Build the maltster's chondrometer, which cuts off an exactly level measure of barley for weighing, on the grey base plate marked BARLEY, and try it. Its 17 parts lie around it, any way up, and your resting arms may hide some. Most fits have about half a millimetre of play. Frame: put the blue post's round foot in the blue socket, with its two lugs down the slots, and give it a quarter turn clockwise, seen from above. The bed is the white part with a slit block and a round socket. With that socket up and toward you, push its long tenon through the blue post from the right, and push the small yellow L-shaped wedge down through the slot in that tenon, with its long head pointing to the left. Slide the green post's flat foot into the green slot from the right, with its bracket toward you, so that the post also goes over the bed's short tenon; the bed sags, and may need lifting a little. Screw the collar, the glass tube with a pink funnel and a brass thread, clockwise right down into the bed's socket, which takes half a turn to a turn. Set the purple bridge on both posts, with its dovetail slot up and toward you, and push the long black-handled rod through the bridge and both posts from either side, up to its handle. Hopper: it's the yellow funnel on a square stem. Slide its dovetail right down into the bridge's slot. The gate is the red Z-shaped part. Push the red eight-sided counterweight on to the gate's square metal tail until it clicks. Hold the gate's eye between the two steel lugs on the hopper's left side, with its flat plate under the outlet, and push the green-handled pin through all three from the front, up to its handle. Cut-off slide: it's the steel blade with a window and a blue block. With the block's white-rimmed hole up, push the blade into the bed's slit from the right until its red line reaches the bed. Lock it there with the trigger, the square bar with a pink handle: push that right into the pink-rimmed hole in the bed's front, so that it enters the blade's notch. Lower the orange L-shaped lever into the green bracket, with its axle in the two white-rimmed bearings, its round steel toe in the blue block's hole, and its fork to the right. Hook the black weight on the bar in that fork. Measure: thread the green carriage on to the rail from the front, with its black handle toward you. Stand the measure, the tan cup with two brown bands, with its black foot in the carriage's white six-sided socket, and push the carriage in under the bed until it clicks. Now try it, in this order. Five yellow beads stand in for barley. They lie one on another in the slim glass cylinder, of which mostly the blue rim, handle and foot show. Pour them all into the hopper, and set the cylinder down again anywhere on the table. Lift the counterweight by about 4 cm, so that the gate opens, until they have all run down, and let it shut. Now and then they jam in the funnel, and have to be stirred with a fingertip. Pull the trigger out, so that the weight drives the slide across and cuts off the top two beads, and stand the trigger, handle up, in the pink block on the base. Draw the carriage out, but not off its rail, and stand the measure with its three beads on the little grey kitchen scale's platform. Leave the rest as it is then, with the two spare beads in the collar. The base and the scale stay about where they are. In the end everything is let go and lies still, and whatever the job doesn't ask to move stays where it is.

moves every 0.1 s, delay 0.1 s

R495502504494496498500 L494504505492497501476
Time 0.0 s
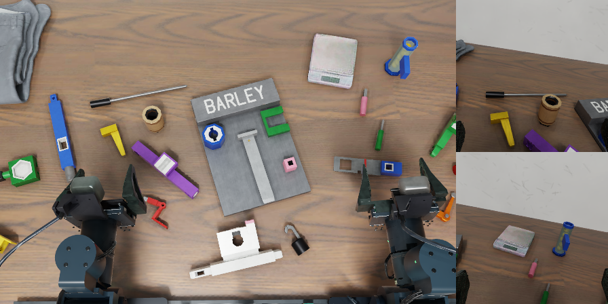C572 R572684304497506600598481504092 L448690304498515599599485504091

R490503508488491495500 L487509509484495502476
R486499511486487494500 L482507513480493502489
R483485512489484494500 L480497516483493503500
R480483514490481496500 L481494518484495503500
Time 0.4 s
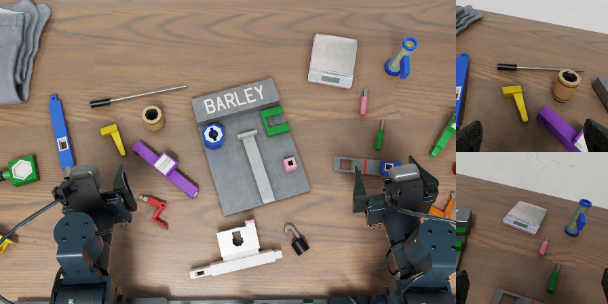C572 R569691307489527596596480517092 L444699306492540591598487515068

R479484514490480497500 L481496519483495503500
R479487513490479499500 L481497519482496503500
R479486513492478500500 L481499520482497502500
R479485514493477502500 L480499520482497502500
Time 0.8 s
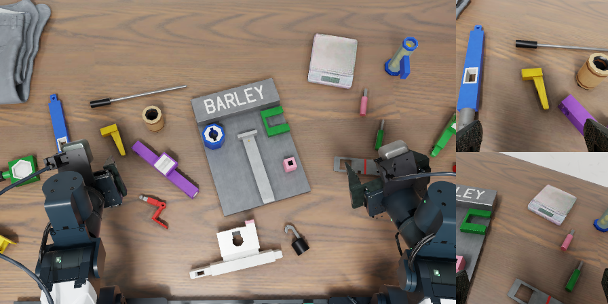C572 R564692311472545585592486537092 L438703311487563576597492524068

R478485514494477503500 L480500521481498501500
R477485514495477506500 L480498522482498501500
R478485514495477507500 L479499523482498500500
R479484515496477510500 L479501522482499499500
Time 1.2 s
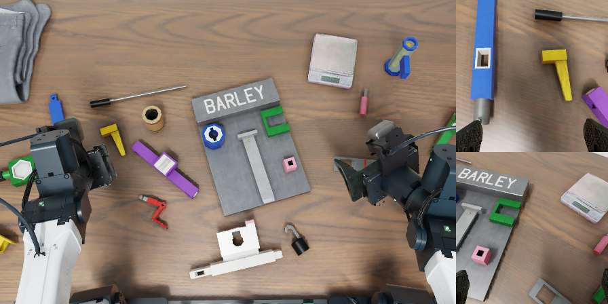C572 R559694314453555569583499556092 L432707315486583554596497529068

R479484515497477511500 L478502522482499499500
R479485515498478513500 L479502522482500498500
R479485515498479514500 L479503523482500498500
R479485514499479516500 L478504524482500497500
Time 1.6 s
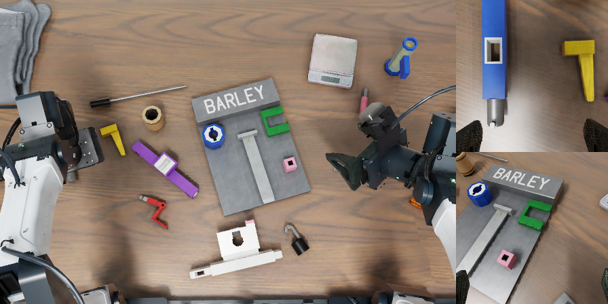C572 R553695318434556551569518570092 L426711319490595529595501532068

R479484514500480518500 L478505524482501496500
R480484515501481519500 L477506523482501496500
R481484515500482520500 L477506523482501495500
R482484514501484520500 L478507522483501495500
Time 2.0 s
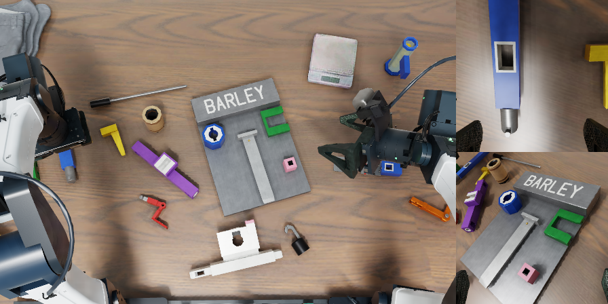C572 R548696322418547533552536577092 L420714324497600503595502532068

R484483514503487519500 L480507521485501495500
R487483511505490516500 L484505516490502497500
R488483509505492514500 L486505515492502497500
R489485508504492513500 L488503512493502497500
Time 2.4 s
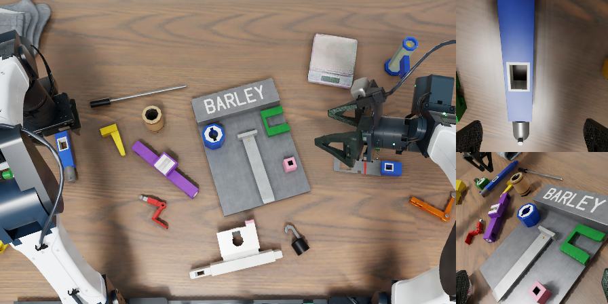C572 R545695325410535525539545580092 L416716327503599485595502532068

R490486508503493512500 L488505512494501498500
R492487508504494510500 L489505509494501498500
R493487506505496507500 L490505508494501498500
R495487505505497505500 L489505508494501498500
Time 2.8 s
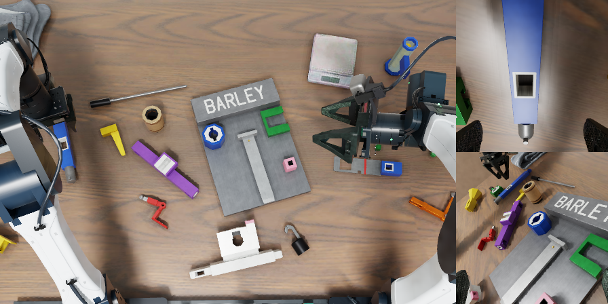C572 R544695326406528520532550580092 L414718330507597476595501532068

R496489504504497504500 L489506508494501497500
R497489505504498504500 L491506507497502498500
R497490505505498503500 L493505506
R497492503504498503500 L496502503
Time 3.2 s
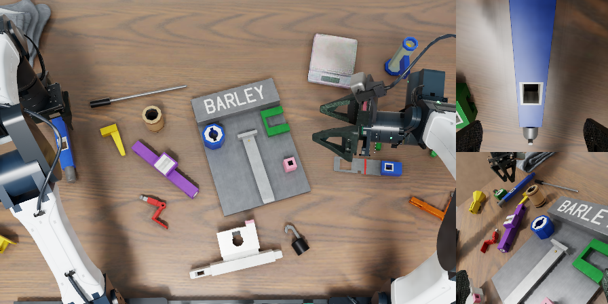C572 R543693326405525520530550581092 L412719331509595471595500532068

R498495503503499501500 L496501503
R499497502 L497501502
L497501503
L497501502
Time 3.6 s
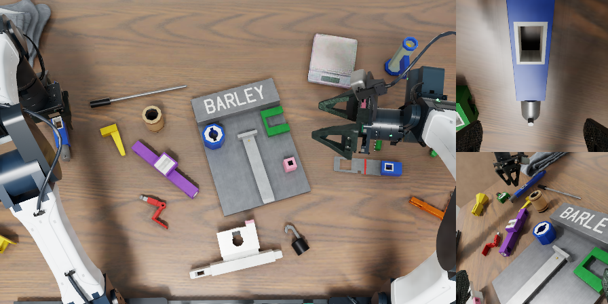C572 R543692327405524519529548583092 L412719332509595472595500531068

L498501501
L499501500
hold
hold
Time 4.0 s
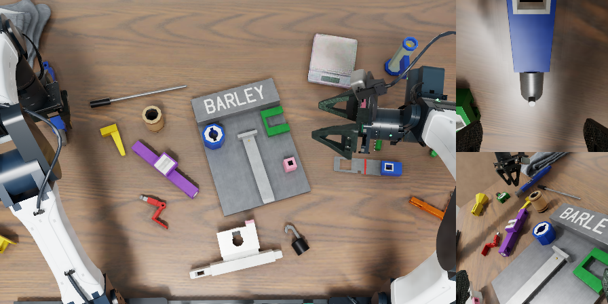C572 R543692327405524519529548583092 L411719332509595471595500530068

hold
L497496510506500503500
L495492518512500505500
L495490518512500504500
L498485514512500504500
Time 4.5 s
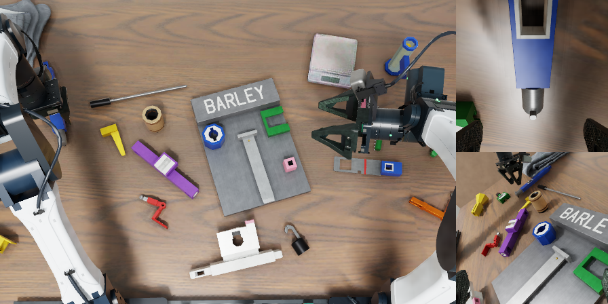C572 R543692327405524519529548583092 L409720336506597478595500530068

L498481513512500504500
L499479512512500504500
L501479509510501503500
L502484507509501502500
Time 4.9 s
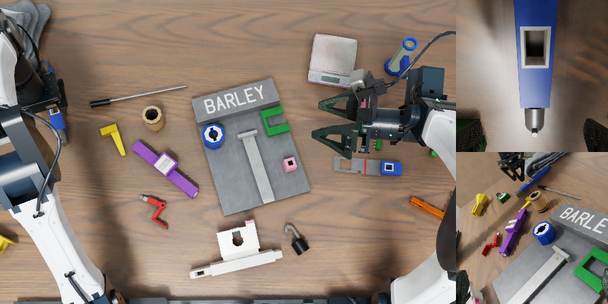C572 R543692327405524519529548583092 L408719340503599488595501530068

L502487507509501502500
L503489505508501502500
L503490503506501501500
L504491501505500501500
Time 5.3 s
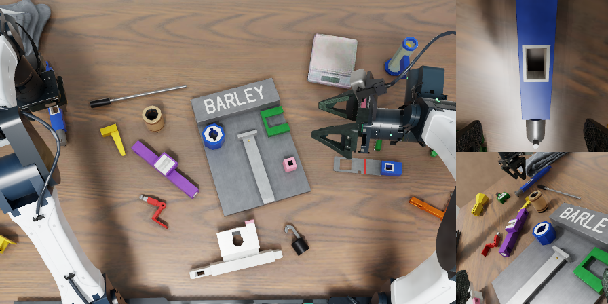C572 R543692327405524519529548583092 L407720342501600493595502530068

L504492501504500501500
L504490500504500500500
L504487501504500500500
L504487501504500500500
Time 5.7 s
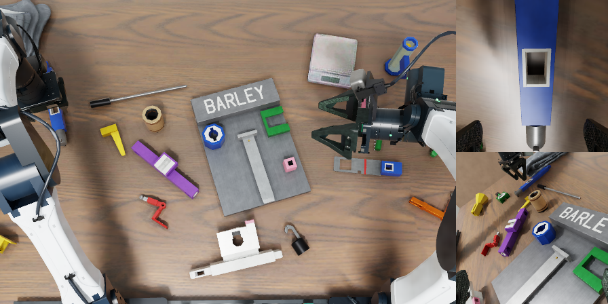C572 R543692327405524519529548583092 L407721342500600493595502530068

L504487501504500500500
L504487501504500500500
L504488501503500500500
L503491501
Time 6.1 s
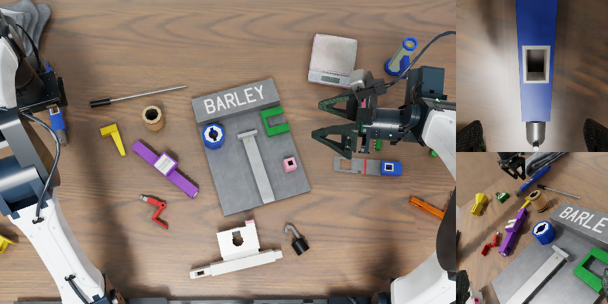C572 R543692327405524519529548583092 L407719342500600495595502530068

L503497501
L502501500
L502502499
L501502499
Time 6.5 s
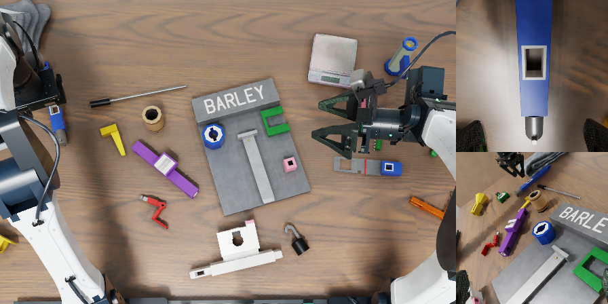C572 R543692327405524519529548583092 L407718343500600497595501530068

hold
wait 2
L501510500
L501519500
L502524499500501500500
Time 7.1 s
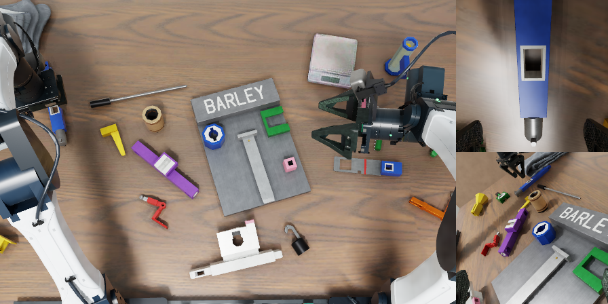C572 R543692327405524519529548583092 L407720343500600497595501530068

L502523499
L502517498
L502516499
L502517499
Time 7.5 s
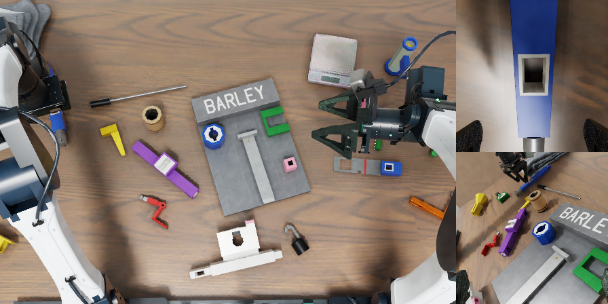C572 R543692327405524519529548583092 L407725343500600498595501530068

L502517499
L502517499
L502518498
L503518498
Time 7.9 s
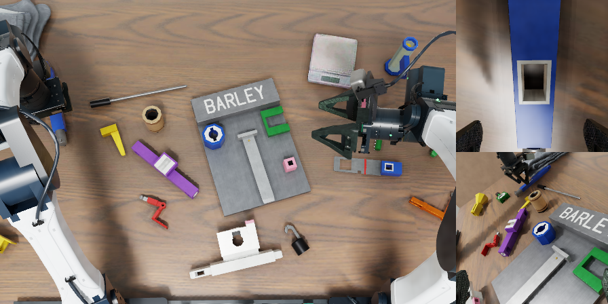C572 R543692327405524519529548583092 L407726343499600499595501530068

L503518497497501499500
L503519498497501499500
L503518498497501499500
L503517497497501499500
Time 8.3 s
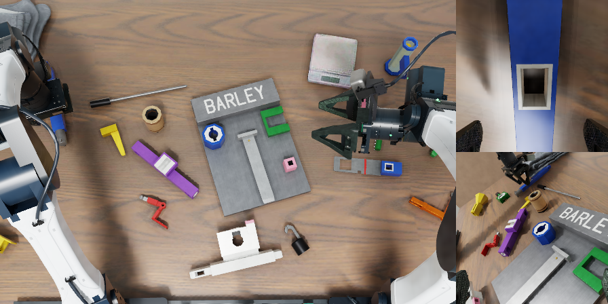C572 R543692327405524519529548583092 L407728343499600500595501530068

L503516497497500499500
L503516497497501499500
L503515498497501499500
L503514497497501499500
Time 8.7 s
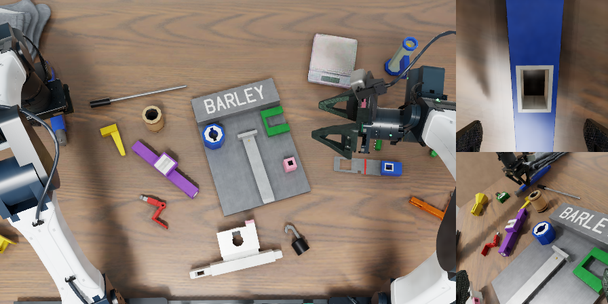C572 R543692327405524519529548583092 L407728343499600500595501530068

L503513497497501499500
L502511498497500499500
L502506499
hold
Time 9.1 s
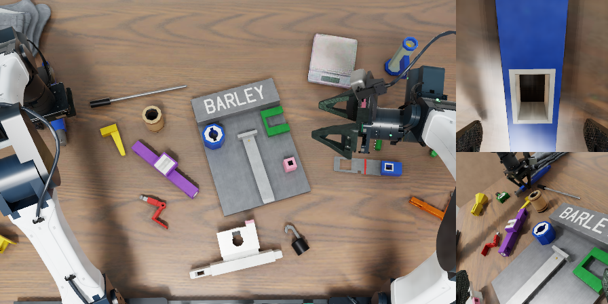C572 R543692327405524519529548583092 L408732342500600496595501530068

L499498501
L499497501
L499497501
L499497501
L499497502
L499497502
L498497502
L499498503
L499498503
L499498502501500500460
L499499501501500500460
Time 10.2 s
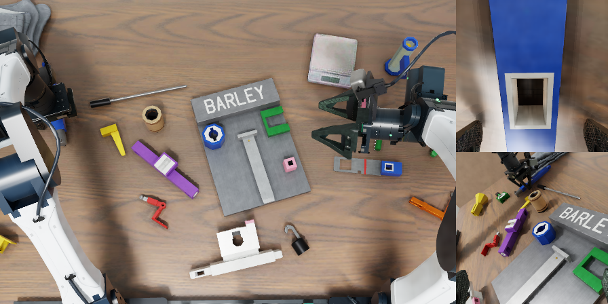C572 R543692327405524519529548583092 L408732342500600497595501530047

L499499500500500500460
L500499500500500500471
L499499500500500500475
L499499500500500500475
